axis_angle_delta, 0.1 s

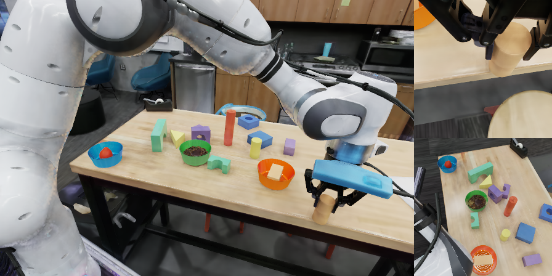R 400 -518 57, 0 0 -100, 0 -100 0, 40. Camera -124 -427 505, 77 39 -50, 45 -89 2

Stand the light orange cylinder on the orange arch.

gripper: 0.0
